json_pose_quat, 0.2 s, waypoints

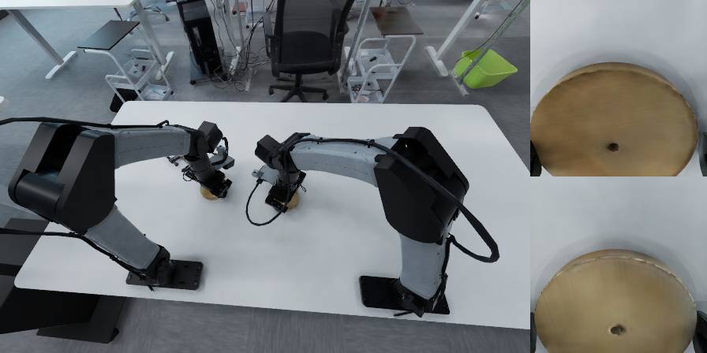R 252 -8 16, 0 2 -100, 90 -43 -1, 98. L 271 236 16, -1 1 -100, -51 -86 0, 97. Camera -27 9 620, 50 8 -86, 8 -100 -4
{"right": {"position": [0.252, -0.008, 0.016], "rotation": [0.011, -0.845, -0.535, -0.006], "gripper": 0.098}, "left": {"position": [0.271, 0.236, 0.016], "rotation": [0.004, -0.964, 0.267, 0.006], "gripper": 0.097}}

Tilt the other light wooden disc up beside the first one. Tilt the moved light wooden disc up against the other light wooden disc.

{"right": {"gripper": 0.073}, "left": {"position": [0.272, 0.236, 0.016], "rotation": [0.005, -0.964, 0.267, 0.002], "gripper": 0.074}}
